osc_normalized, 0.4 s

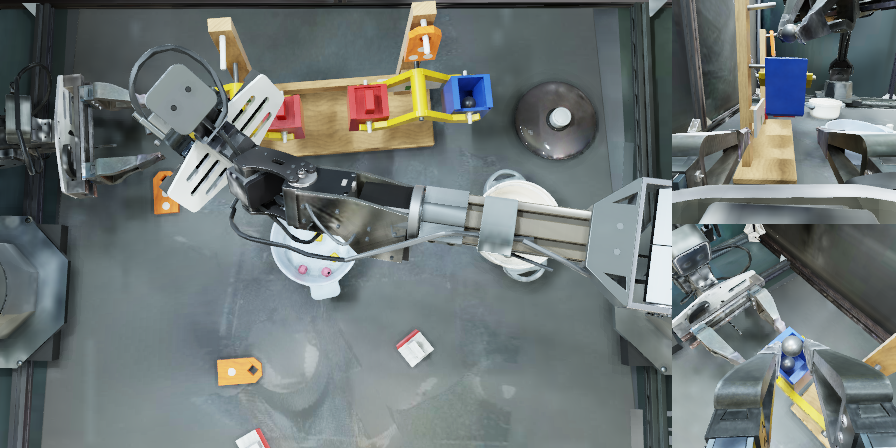R 198 175 210, 53 68 -51, 80 -61 2, 17. L 201 231 114, 10 -99 5, -100 -9 3, 59. Camera -2 -9 857, 12 1 -99, 1 -100 -1

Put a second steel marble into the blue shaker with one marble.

[0.001, -0.003, -0.006, -0.007, 0.004, 0.002, -0.08, 0.000, 0.000, 0.000, 0.000, 0.000, 0.000, -0.99]
